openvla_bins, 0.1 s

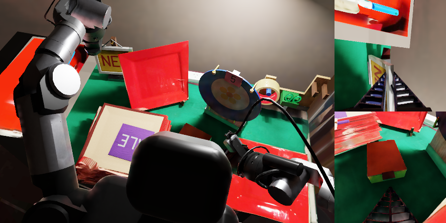R 167 141 899, -61 -19 77, 69 -60 40, 0. L -268 -248 976, -20 11 97, 8 -99 13, 15. Camera 843, 0 -56 -83

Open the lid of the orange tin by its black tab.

128 128 128 128 128 128 0 128 129 130 128 128 128 0
